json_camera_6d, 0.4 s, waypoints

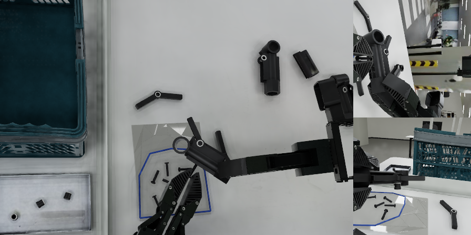R 83 89 791, -99 13 9, 11 15 98, 30. L 22 103 782, 41 -76 51, 85 51 8, 7. Camera 846, 24 -27 -93
{"right": {"position": [0.083, 0.089, 0.791], "rotation": [-0.118, -0.980, 0.160, 0.114, 0.147, 0.983], "gripper": 0.030}, "left": {"position": [0.022, 0.103, 0.782], "rotation": [0.324, -0.400, -0.857, 0.854, 0.514, 0.082], "gripper": 0.007}}

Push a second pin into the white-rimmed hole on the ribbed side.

{"right": {"position": [0.083, 0.089, 0.791], "rotation": [-0.118, -0.980, 0.160, 0.114, 0.147, 0.983], "gripper": 0.000}, "left": {"position": [0.025, 0.099, 0.783], "rotation": [0.323, -0.400, -0.858, 0.853, 0.515, 0.080], "gripper": 0.000}}
